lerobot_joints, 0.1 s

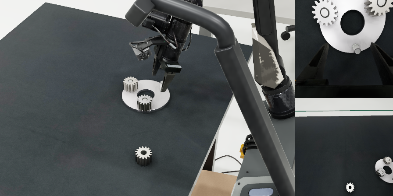R joints 15 77 -42 12 -1 -27, 283 72 60, 25 17 -95, 63 -78 3, 70. Camera -55 1006 841, 28 -71 -65, -93 -37 0
{"j1.pos": 15.5, "j2.pos": 76.7, "j3.pos": -42.3, "j4.pos": 11.7, "j5.pos": -1.4, "j6.pos": -26.8, "grip.pos": 74}

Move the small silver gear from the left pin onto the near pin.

{"j1.pos": 23.4, "j2.pos": 75.6, "j3.pos": -30.1, "j4.pos": -8.6, "j5.pos": -3.2, "j6.pos": -18.9, "grip.pos": 75}
